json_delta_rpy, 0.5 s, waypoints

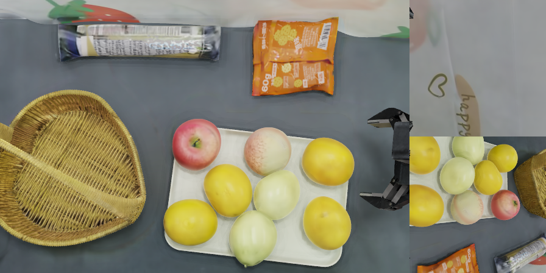R 262 -242 129, 10 61 -79, 99 -16 0, 104. L 455 330 275, 92 -27 -30, -29 -96 -2, 107. Camera 176 2 912, 16 0 -99, -1 -100 0

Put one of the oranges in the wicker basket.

{"right": {"position": {"x": 5.8, "y": 6.7, "z": -60.1}, "rotation": {"roll": -0.1, "pitch": -0.2, "yaw": 8.3}, "grip": 0.89}}
